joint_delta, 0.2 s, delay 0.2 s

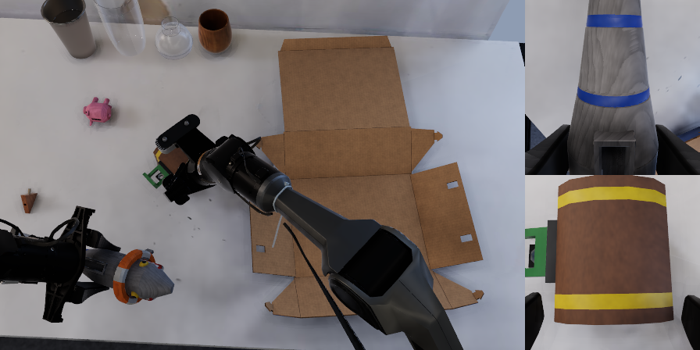R joints 41 134 -110 -1 41 3, 389 136 57, 35 35 -87, 70 -71 -1, 93. L joints 17 64 -33 -35 65 -40, 181 249 124, 19 -44 -88, 94 -18 30, 54. Camera -3 3 857, 44 1 -90, 5 -100 2

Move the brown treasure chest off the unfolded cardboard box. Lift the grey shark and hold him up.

R500435543502534499501 L500500500500500500484
